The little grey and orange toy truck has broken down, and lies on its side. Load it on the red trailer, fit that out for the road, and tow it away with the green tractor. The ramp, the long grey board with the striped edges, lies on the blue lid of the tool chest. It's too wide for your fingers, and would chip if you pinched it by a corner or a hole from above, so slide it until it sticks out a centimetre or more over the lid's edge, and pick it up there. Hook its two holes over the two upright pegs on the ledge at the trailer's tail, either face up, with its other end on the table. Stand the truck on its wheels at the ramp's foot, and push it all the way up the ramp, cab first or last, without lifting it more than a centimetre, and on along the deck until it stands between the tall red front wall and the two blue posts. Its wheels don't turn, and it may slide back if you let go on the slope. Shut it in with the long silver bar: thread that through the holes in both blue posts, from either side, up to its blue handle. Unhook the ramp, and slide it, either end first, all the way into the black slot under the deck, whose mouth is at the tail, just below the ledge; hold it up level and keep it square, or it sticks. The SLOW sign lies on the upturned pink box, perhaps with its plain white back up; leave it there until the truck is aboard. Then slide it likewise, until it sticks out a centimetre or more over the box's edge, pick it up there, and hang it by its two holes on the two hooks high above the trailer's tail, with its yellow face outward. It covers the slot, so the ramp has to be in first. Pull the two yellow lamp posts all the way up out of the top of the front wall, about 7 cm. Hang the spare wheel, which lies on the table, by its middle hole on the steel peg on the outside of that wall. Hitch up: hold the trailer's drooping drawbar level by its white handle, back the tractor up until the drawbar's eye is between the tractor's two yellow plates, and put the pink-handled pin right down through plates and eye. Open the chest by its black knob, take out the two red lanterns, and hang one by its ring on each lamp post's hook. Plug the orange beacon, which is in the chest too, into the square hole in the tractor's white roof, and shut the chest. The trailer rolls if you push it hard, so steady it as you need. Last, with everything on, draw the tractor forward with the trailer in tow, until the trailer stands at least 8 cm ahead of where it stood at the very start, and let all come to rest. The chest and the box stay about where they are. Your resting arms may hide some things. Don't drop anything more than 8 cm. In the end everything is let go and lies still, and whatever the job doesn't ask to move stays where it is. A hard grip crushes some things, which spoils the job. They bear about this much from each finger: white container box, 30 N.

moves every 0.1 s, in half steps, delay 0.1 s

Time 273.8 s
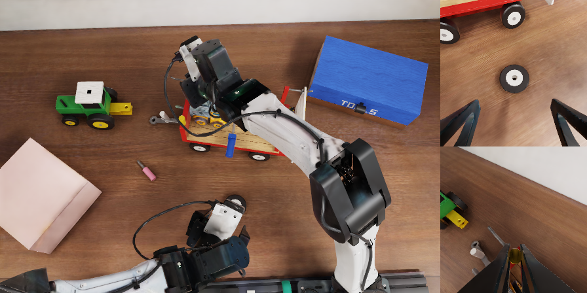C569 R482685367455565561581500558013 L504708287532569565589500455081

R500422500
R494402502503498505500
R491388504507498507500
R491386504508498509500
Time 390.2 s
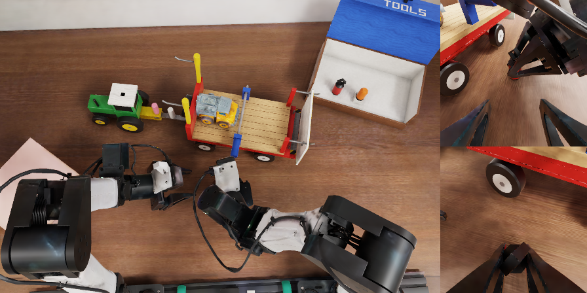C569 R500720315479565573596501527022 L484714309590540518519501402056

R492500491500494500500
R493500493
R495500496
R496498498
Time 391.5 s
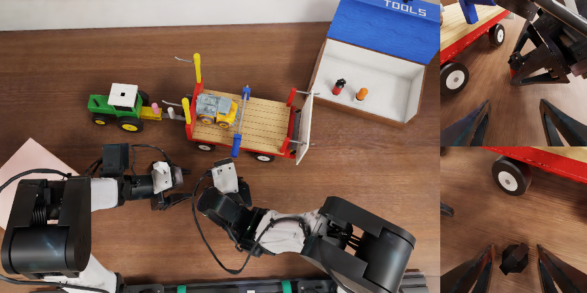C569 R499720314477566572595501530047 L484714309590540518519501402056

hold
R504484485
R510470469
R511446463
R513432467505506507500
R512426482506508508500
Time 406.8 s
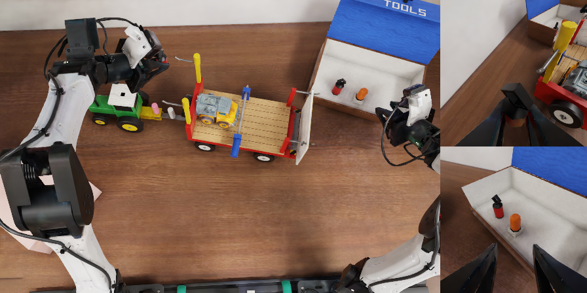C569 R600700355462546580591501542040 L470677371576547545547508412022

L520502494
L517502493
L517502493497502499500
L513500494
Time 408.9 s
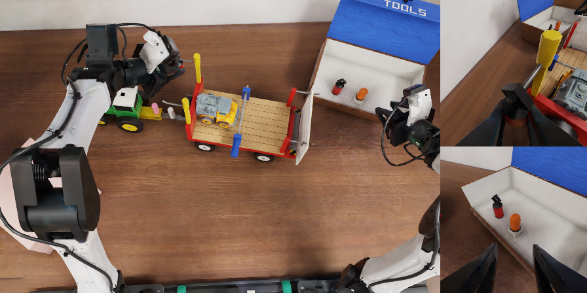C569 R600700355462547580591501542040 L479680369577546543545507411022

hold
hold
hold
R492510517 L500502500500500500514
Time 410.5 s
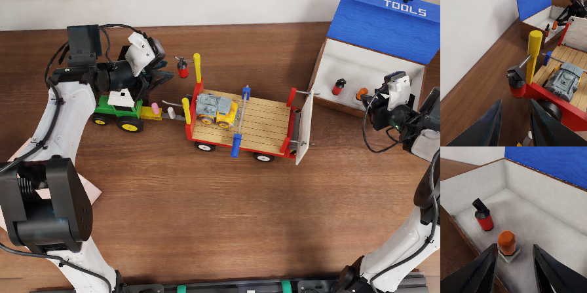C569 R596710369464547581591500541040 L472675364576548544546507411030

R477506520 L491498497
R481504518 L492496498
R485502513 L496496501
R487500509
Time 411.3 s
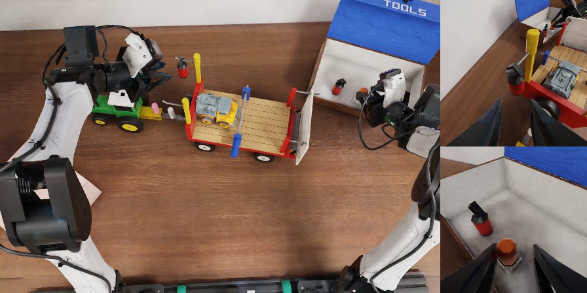C569 R594711372464547581591500541040 L471675363577547543545507411030

R494500502
hold
hold
hold
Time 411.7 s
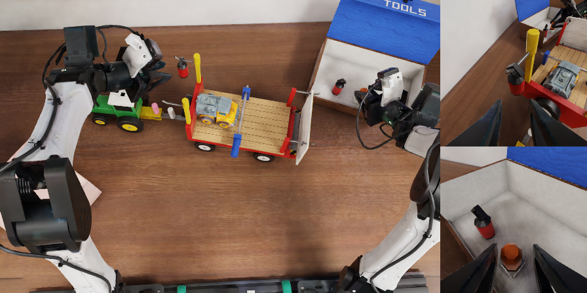C569 R593711372463547581591500541040 L471675363577547543545507411030

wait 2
R500502500500500500494
R500502500500500500494
R500500500500500500488
R500500500500500500488
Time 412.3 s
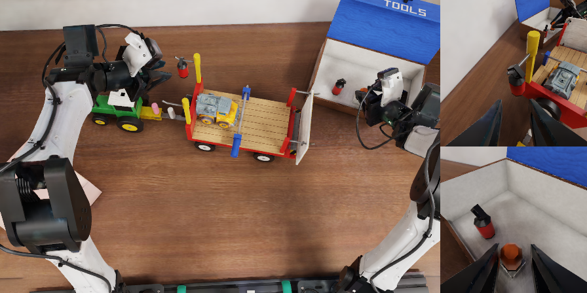C569 R593711372463547580591500541030 L471675364577547543545508411030

R500500500500500500488
R500500500500500500488
R502500499500500500488
R503500501502500499489
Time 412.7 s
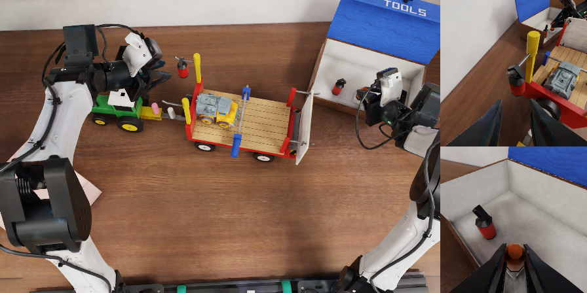C569 R593711372463547580591501542019 L471675364577547543545508411030

R503500501502500499494
R502500499500500500494
R504500499500500500494
R502500499500500500504
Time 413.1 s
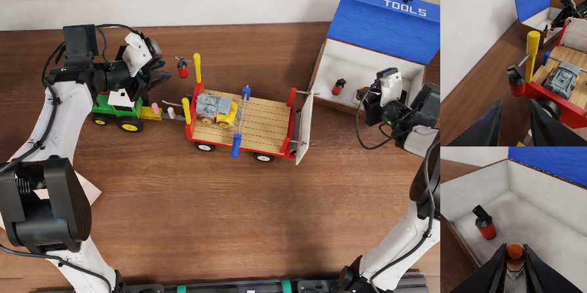C569 R593711372463546580591501542019 L471675364577547543545508411030

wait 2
R502488499 L476502493502492496540
R502476499 L449500486502484492540
R500466500 L428504472501478487538
R500456500 L424500460500476486520
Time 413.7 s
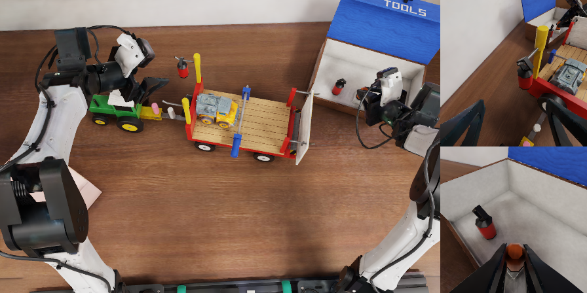C569 R593711372462547580591502542019 L463675364574544551552510415080

R500452500 L445498462500482486509
R501452502507500495500 L449498457499484484500
R501454502508500497500 L446504452500482483500
R501454502508500497500 L454506454499484484500
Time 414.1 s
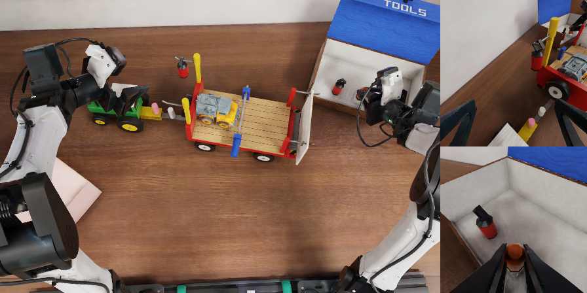C569 R593711372462549579591503542019 L451674360569538561563510423089

R500430500508500497500 L455506448499484484500
R498408501508500497500 L454506444500482483500
R497402502509498496500 L462508448500486486500
R482384505512496497500 L466510446499486484500
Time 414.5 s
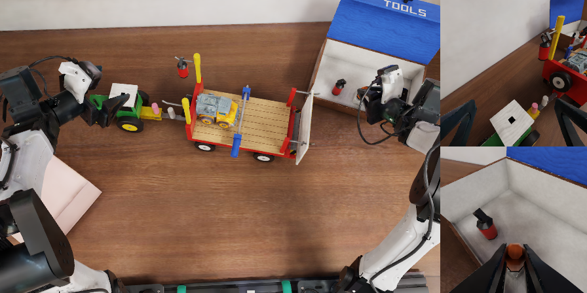C569 R593707372463551578591504541020 L440674354563532570572508431089

R468378510512494497500 L468512442501486484500
R471390510511496498500 L472514444500486486500
R457388512509496496500 L475512442500486486500
R451390509508496497500 L478514440500486486500
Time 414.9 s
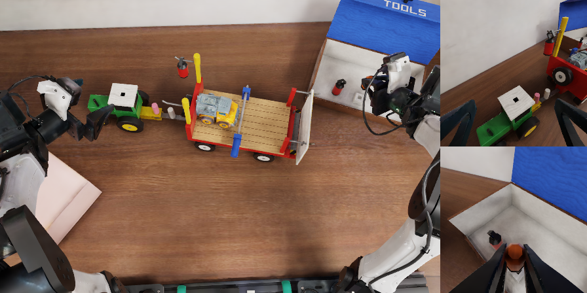C569 R590696373462550578591503542020 L434674348558527577578507438089

R451392507507496495500 L478516440500486486500
R449386503508496497500 L482518438500486486500
R448384499508498497500 L483520436500486486500
R449386496508498497500 L486520437500488486500
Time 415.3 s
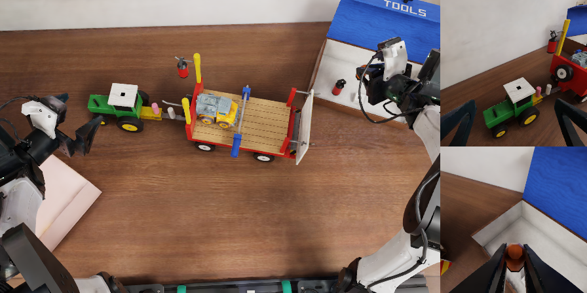C569 R582684373460552576589503545020 L427675339550521584585506447089

R448386492508498497500 L491520441501490487500
R448386484508498497500 L494520441501490487500
R449388482508498497500 L496520445501490487500
R437396490509498496500 L505518461499494488500
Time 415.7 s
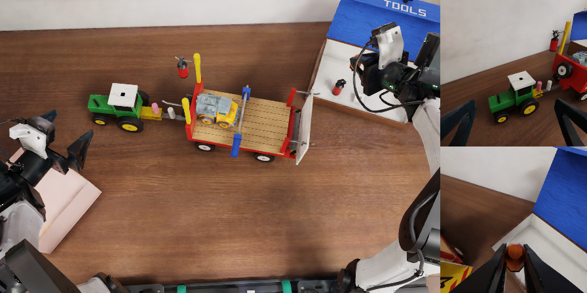C569 R574673372459553574589503546020 L422675331544517588589505455089

R427404496509498496500 L512518475496500491500
R418414498506498498500 L514516485497502492500
R444432497 L513516487497502495500
R446440503506500498500 L514516488497502495500
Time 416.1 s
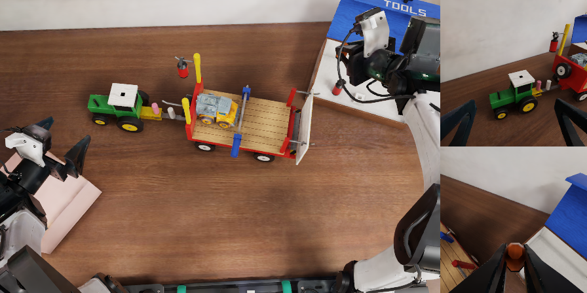C569 R563665373458553573587502549020 L422675329543516589589503456089

R438446508 L514516488497502495500
R417448513506498498500 L510514490
R436462510 L505506494
R441474509 L503502498
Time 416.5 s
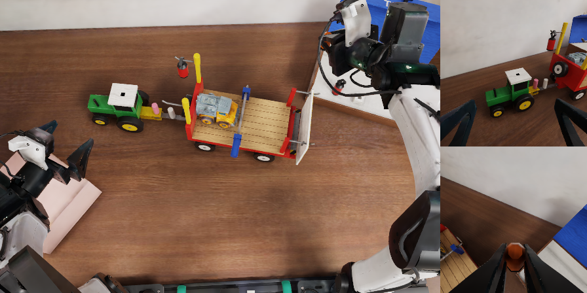C569 R551658375456551574586498552020 L424677328545516588589501455089

R436484512496502501500
R417484513
R435484508
R440482505500502500500
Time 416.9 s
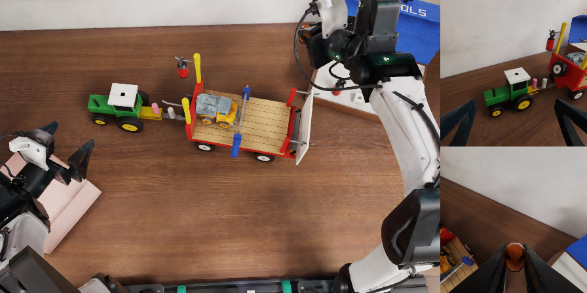C569 R540657377455553572585499553020 L424677327545516588589500455089

R435482504500502500500
R417480503500500500500
R437484500
R440484497
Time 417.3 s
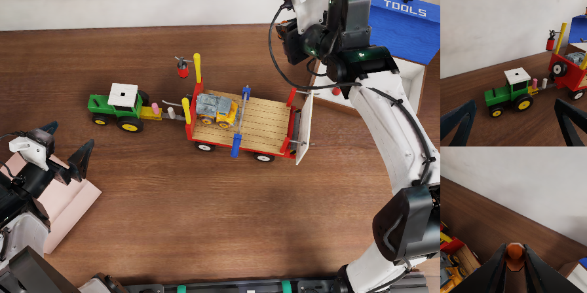C569 R530655378455553572584498554020 L424677327545516588589501455089

R436480495498502501500
R418478493
R437482492
R438484491501502502500
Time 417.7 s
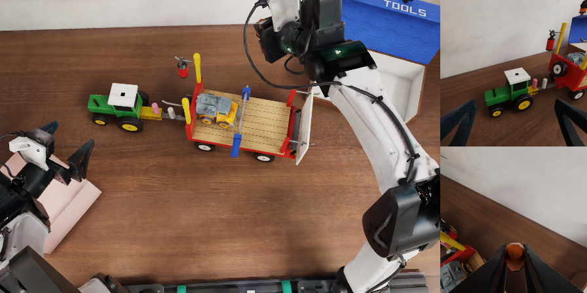C569 R518653378453553571583498556020 L424677327545516588589501455089

R437482490
R421478486501500502500
R438482487
R441482485
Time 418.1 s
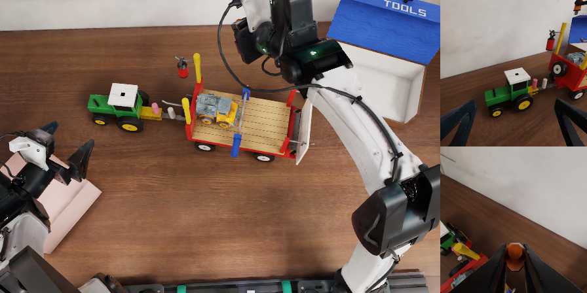C569 R507652376452552570582498557020 L424677327545516588589501455089

R439482481499504503500
R420478475502502503500
R439482478
R442488479499502503500
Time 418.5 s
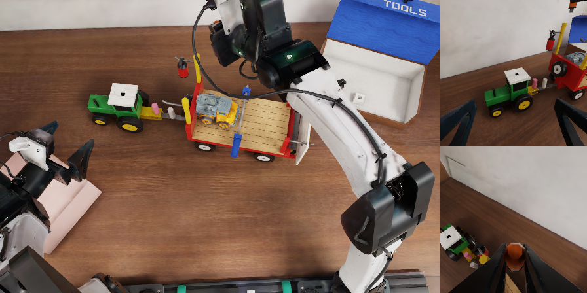C569 R495650373451552570581498559020 L424677327545516588589501455089

R440490483
R422490478501502504500
R438492480
R442506486
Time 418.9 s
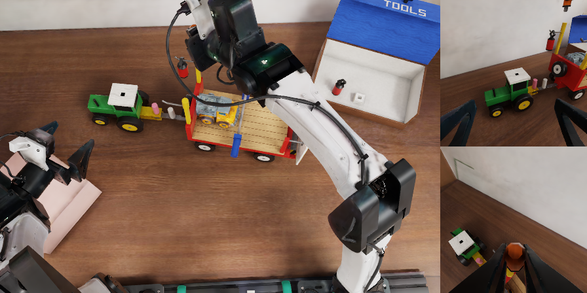C569 R484650370449551569580499560020 L424677327545516588589501455089

R442512496502504503500
R427522496
R444520492
R446522491502502503500
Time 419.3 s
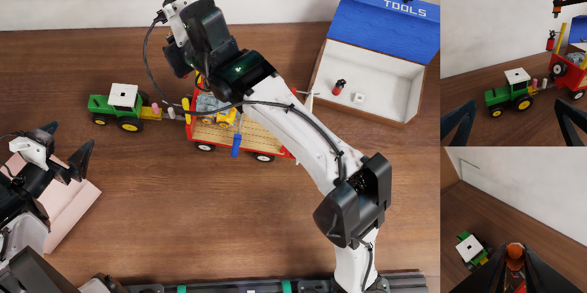C569 R472655369449552569580499560020 L424677327545516588589501455089

R443518495503502505500
R434530492503502505500
R447530490
R447532486
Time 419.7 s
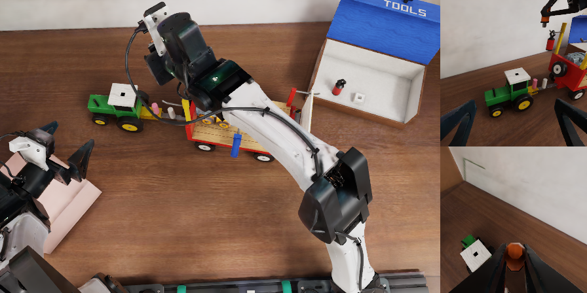C569 R463661369447549569579499561020 L424677327545516588589501455089

R444528485502502503500
R431532484
R447526483
R449530482501500504500
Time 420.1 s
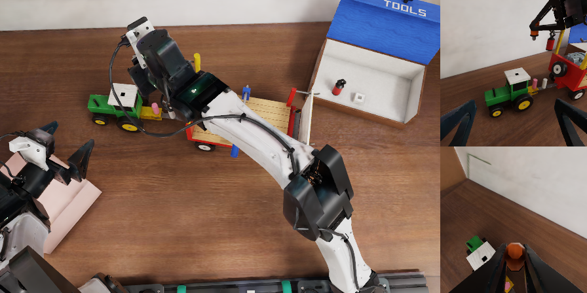C569 R454668366446549569579499562020 L424677327545516588589501455089

R450522483502502506500
R449526482
R452530479
R462524483502502503500
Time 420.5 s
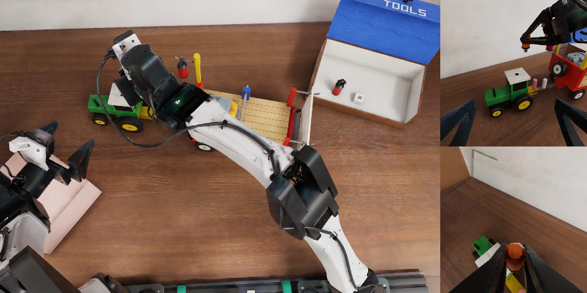C569 R446675364445548568578500562020 L424677327545516588589501455089

R472512490503502505500
R480510492
R483520490
R486524490
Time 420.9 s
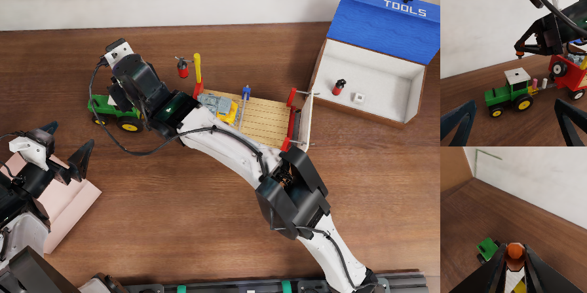C569 R443676364445546570578501562020 L424677327545516588589501455089

R490520490
R493520490
R496528491
R497538488
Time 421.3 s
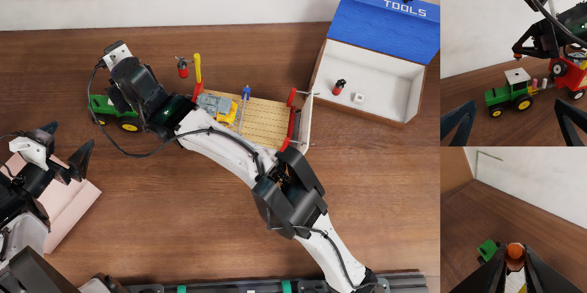C569 R442676364444543570578501562020 L424677327545516588589501455089

R498542487494502495500
R498538487494502495500
R498532487495500496500
R500528486497500495500
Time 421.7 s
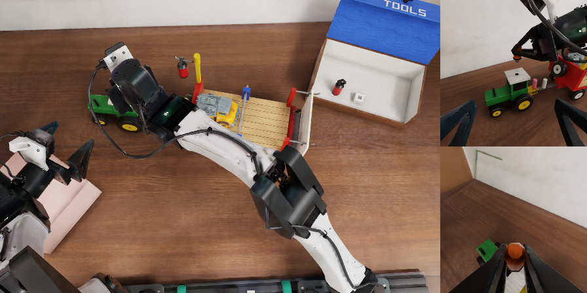C569 R442678364444544570579501562020 L424677327545516588589501455089

R500526486497500495500
R498524487497500495500
R498514489
R500508493
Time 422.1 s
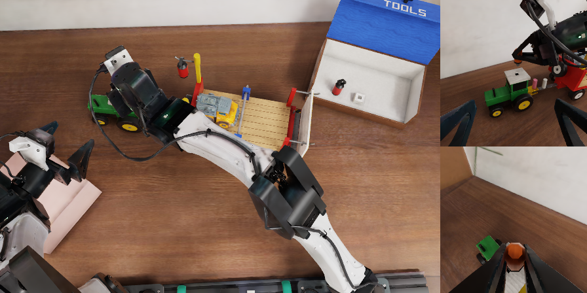C569 R441680363444545570578501562020 L424677327545516588589501455089

R502508496
R503504501
hold
R500494500
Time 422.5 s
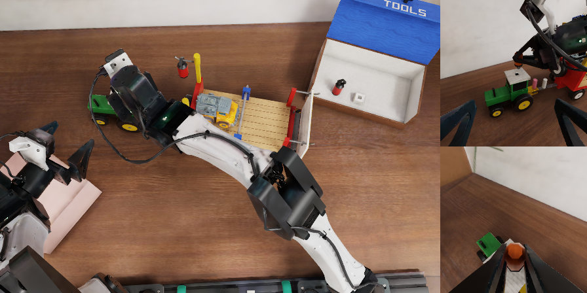C569 R441682362445546570579500562020 L424677327545516588589501455089

R500494500
R500494500
R500496500
R500496500
R500496500
R500494500
R500496500
R500496500
R500496500
R500496500
R500496500
R500496500
R500496500
hold
R497502499
R494506499
R493510497
R492516496
R491522494
R492528496
R495530496
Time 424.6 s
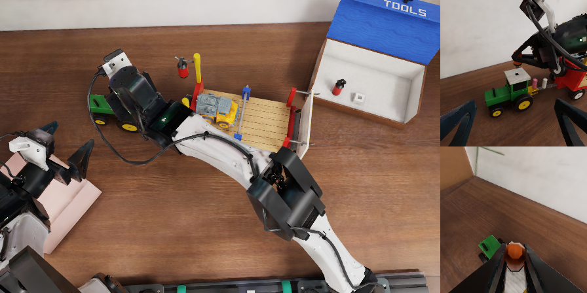C569 R440681362444544570578501562020 L424677327545516588589501455089

R496530498
R499532498
R499532498
R499532498
R497530499
R497528499
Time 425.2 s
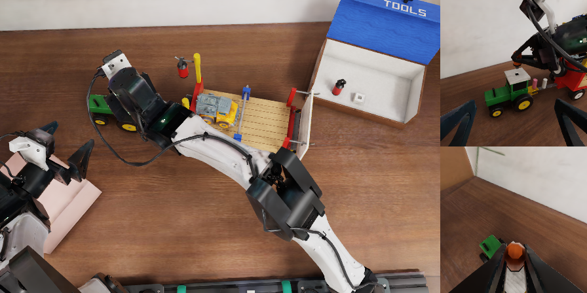C569 R440682362444545570579501562020 L424677327545516588589501455089

R499522498
R500510500
hold
hold
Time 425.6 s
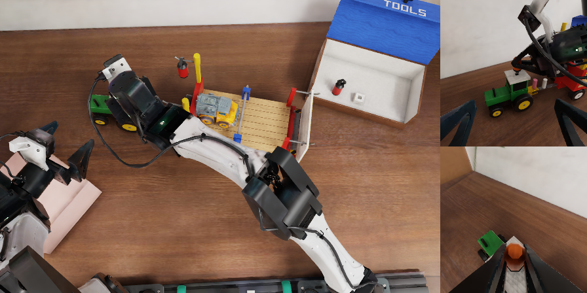C569 R440685362445546570579500562020 L424677327545516588589501455089

hold
R500496500
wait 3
R500504500
R500510500
R500518500497498499500
R502524499
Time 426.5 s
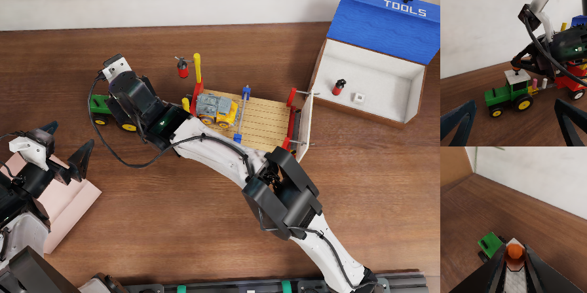C569 R440685362445545570579501562020 L424677327545516588589501455089

R502520499
R502518499
R500514500
R500512500
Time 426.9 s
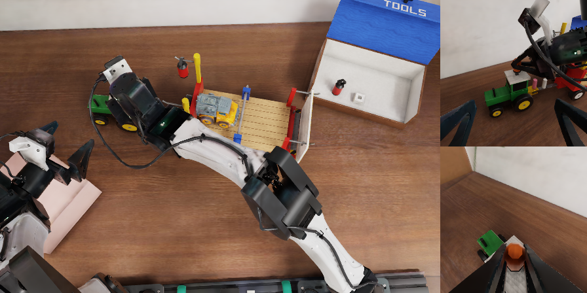C569 R440686362445546570579501562020 L424677327545516588589501455089

R500512500
R500510500
R500508500
R501506502
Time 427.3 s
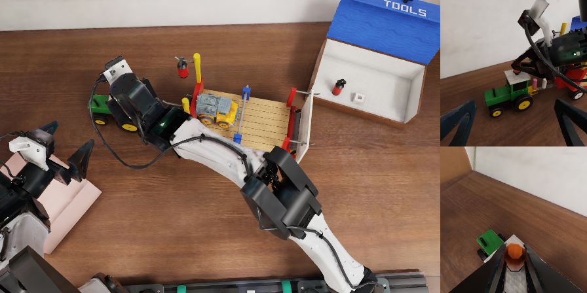C569 R440687362445546570579501562020 L424677327545516588589501455089

R501506502
R501506502
R501506502
R501504502
R501504502
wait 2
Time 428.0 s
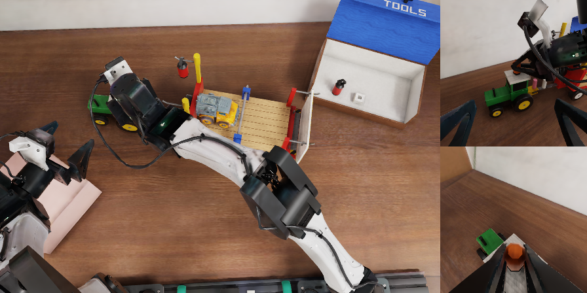C569 R440688362445547569578501562020 L424677327545516588589501455089

R502496499
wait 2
R503496501
R501496502
R500494500
R500494500
R500494500
R500494500
R500494500
R500500500
R500504500
R502506499
R502504499
hold
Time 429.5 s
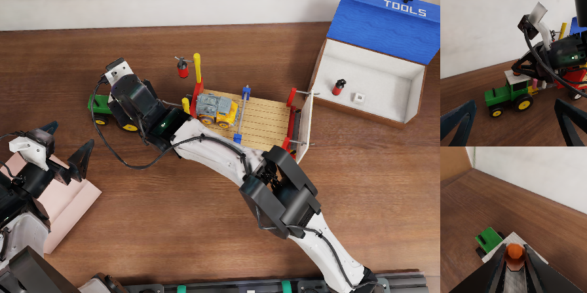C569 R440689362445547569578501562020 L424677327545516588589501455089

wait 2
R499498498
R500496500
R500496500500500500521
R499496498500500500521
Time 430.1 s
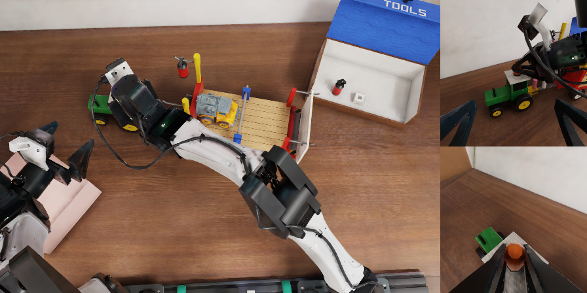C569 R440689362445547569578501562023 L424677327545516588589501455089

R499496498500500500512
R499496498
R499496498
R500494500
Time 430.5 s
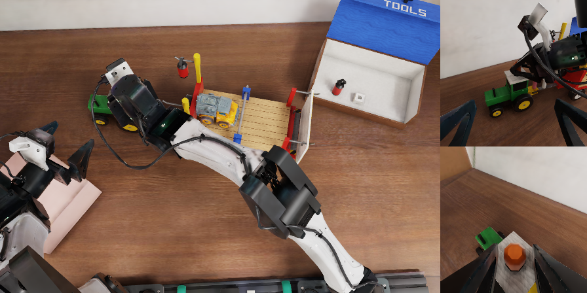C569 R440689362445547569578501562039 L424677327545516588589501455089

R504470495
R509448489
R508416487
R507382488507500507500
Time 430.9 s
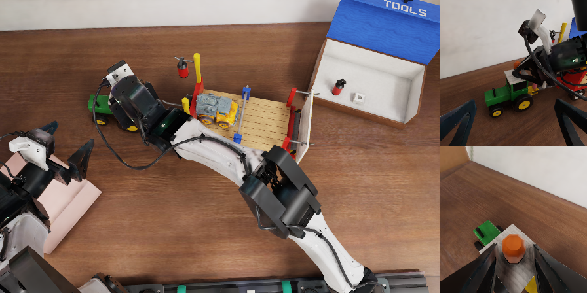C569 R442691360447552567578500562039 L424677327545516588589501455089

R502346492511500512500
R493356497513498515500
R490342500514498517500
R504342499512502514506
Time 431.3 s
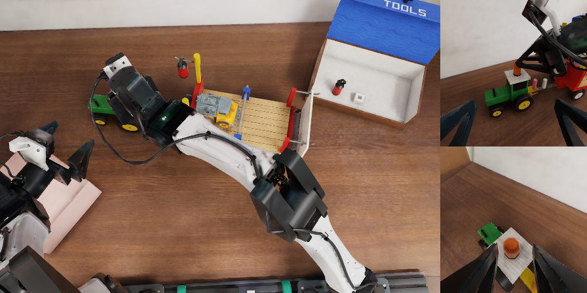C569 R443681359448553566578499562039 L424677327545516588589501455089

R516330501512504514506
R512354504513504515500
R532364512512508518500
R558382518510514515500
